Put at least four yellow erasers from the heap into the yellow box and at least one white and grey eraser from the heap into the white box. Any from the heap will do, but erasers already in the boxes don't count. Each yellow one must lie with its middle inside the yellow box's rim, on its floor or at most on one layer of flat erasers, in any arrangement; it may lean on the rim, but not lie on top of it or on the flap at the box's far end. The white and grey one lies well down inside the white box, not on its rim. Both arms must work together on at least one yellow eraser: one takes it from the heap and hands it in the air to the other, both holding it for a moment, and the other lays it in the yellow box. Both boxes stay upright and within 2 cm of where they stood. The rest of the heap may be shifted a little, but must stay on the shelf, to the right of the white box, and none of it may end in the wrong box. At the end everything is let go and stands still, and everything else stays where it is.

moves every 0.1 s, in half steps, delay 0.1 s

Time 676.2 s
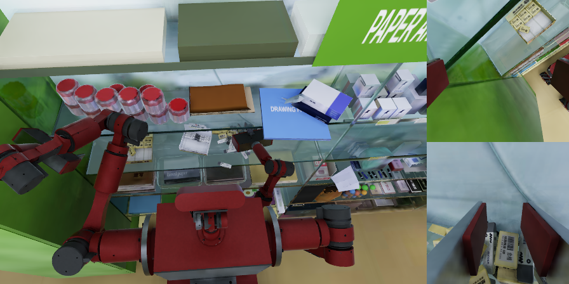C557 R534733427472532590596508527029e544776320 L380676359495583555580536453091e421656373

hold
hold
hold
hold
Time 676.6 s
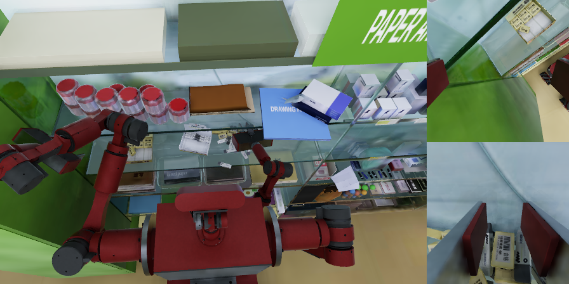C557 R535734427474532591597509524029e543775318 L380676359495583555580536453091e421656373

R498510500494498500505
R498522502486494497505
R498522502484494495500
R500520502486494495500
R498520504488494497500
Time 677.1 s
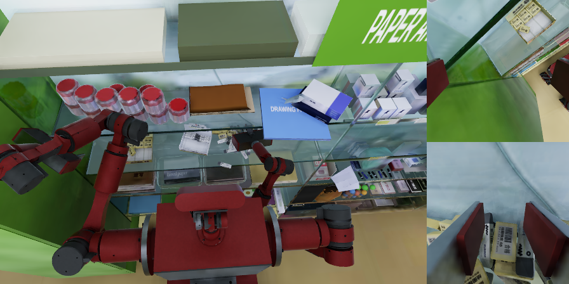C557 R534738427471541587596509527033e542773322 L380676359495583555580536453091e421656373

R498518506492496497500
R495516510
R495518514
R495514512
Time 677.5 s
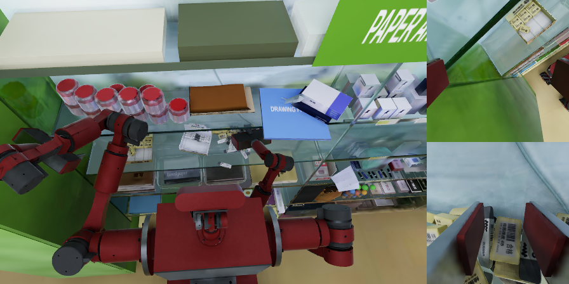C557 R533741429470545584595509529033e542772325 L380676359495583555580536453091e421656373

R497510508
R498506504500500500481
R500502502500500502481
R500500500500500502491
